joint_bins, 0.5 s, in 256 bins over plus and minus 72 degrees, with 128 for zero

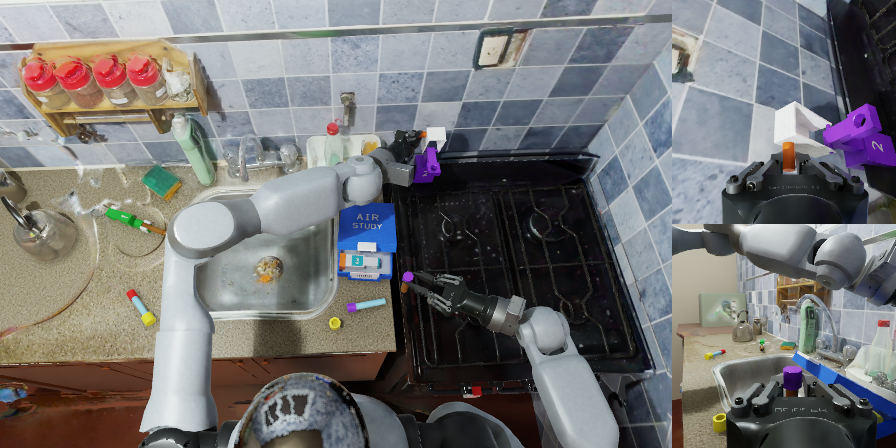R joints -112 32 58 118 55 5 -53, 345 -201 168, 46 88 -9, 88 -47 0, 23. L joints 147 88 -95 -66 -48 22 0, 715 -260 207, 69 -59 -42, -52 0 -85, 16. Camera 21 -42 1143, 43 1 -90, -3 -100 -2

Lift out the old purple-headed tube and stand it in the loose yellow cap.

128 131 119 137 120 128 133 0 128 128 128 128 128 128 128 0
